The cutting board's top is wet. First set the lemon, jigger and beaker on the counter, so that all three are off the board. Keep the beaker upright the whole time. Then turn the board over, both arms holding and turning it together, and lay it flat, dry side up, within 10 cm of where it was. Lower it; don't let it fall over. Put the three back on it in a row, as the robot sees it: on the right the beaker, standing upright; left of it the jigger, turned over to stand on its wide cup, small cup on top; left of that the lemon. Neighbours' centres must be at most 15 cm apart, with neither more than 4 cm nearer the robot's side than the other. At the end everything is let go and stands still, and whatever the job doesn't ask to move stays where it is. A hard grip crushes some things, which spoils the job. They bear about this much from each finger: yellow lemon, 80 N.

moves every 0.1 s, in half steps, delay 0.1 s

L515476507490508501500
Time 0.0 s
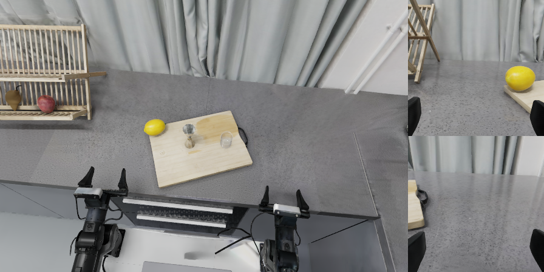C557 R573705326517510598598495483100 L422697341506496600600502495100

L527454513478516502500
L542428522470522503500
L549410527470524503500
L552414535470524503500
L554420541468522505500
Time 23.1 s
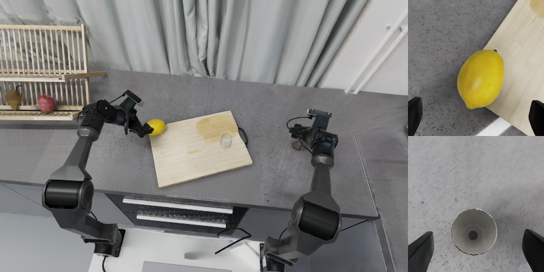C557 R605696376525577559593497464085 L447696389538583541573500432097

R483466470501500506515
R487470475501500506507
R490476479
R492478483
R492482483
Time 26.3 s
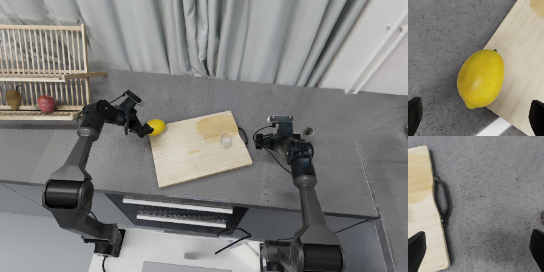C557 R563689367497577564600500505099 L447696389538583541573500432097

R414516501502476500500
R424516500502478500500
R424520502500478500500
R426522503500480500500
R432526503498482498500
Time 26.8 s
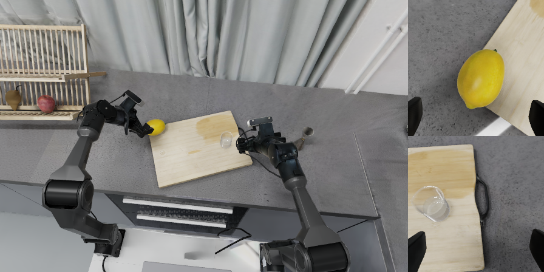C557 R546690366485575564598501522099 L447696389538583541573500432097

R450526505498488498500
R460528506498490498500
R469530509498492498500
R471530509498492498500
R473530507496494498500
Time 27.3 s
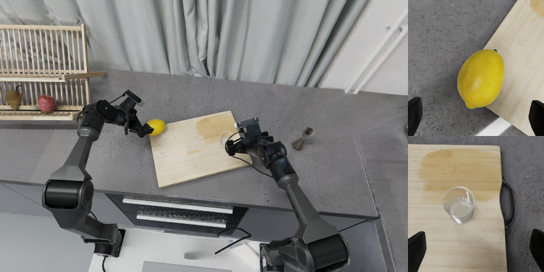C557 R538693367480576562596501529099 L447696389538583541573500432097

R477526506496494498500
R479524506498494498500
R480522506
R479520506498494498500
R480522504
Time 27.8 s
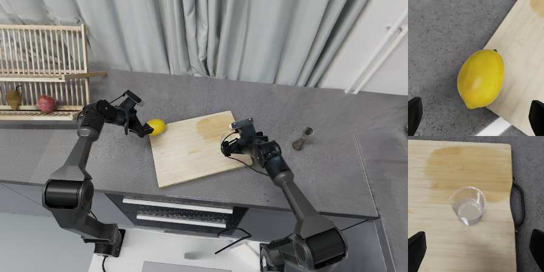C557 R534695367479576561595501532099 L447696389538583541573500432097

R486518503
R490512503
R494510505
R494510505
R496510504
R496508504
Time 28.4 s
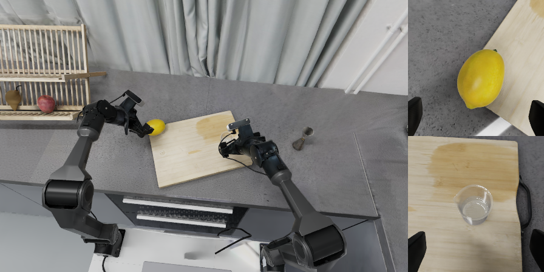C557 R533697368478577560594501534099 L447696389538583541573500432097

R496506502
R498506500
hold
hold
hold
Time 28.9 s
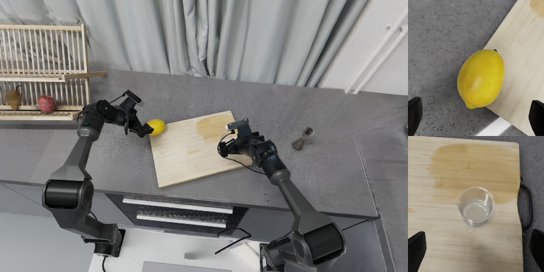C557 R532697368478577560594500534099 L447696389538583541573500432097

hold
hold
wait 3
R491510527508500503500 L516520515506506497500
R479522552515500507500 L531542529510510497500
R479520552515500505500 L531544531510512497500
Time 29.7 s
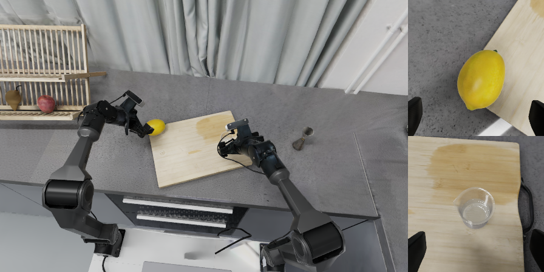C557 R531699371478575562594500534099 L449698390539582542571502430097

R482538544506500501495 L531556527504510498496
R484552538500500500495 L530562523498510500500
R489544527498500500490 L526552516496508500500
R492540521496500498490 L523546510494506501493
R494536517496500498490 L521540508494504499495
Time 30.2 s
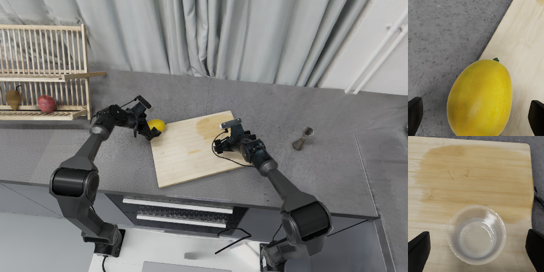C557 R528710378478576561594500534087 L454709394541582539566503425094

R495526515498500500490 L519532504496502498495
R497514510500500500491 L514524501496502498500
R499498506502498500490 L508512499496502498495
R498490504502500502490 L506504499498500498495
R498488502502500502490 L506502499498500498505
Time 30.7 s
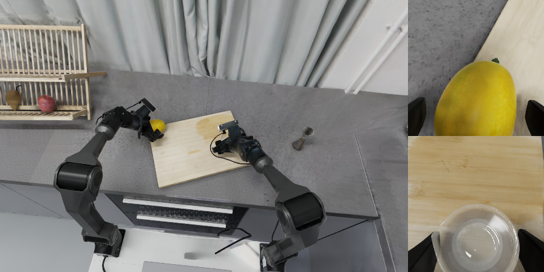C557 R528716380479578559594500534069 L456714395541583537566501424089

R498486502502500502490 L506498497
R498484502502500502490 L504498498500500498505
R500484502502500502490
R500486502502500502490 L504498500500500498505
R500488500502500502490
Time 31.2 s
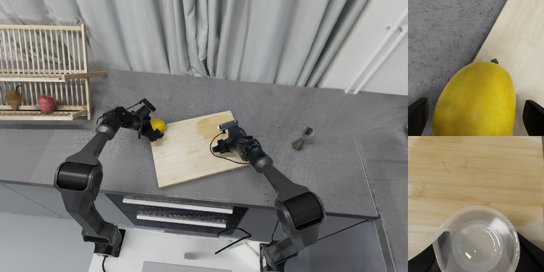C557 R528716380479578559594500534050 L456714395541583537565501424085

R502490500502500500490 L502500498500500498505
R502492500502500500490
R502494500502500500490 L500500498500500500505
R500494502502500500495
R500496502502500500495 L498500500500500500505
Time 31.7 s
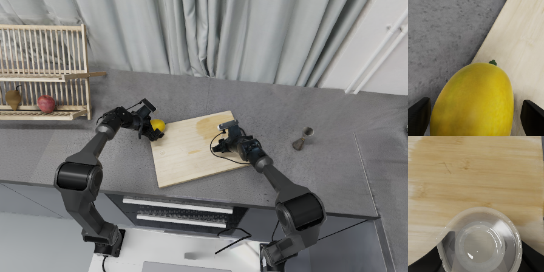C557 R528715380478577559594500534044 L456714395542583537566500425081

R500498502500500500495
R500498502500500500505 L498500500500500500505
hold
L498500500500500500505
hold
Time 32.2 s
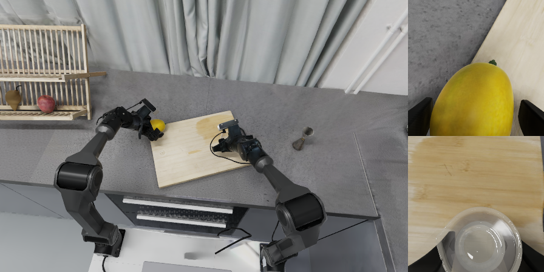C557 R527715380478577560594500534044 L456714395542583537566500424076

L500500500500500500505
hold
L498500500500500500505
hold
L500500500500500500505
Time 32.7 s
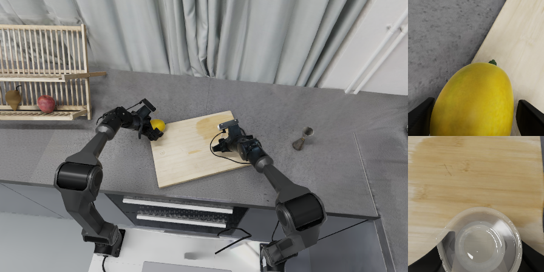C557 R528715380478577559594500534044 L456714395542583537565500424072

hold
L500500500500500500505
hold
L500500500500500500505
hold
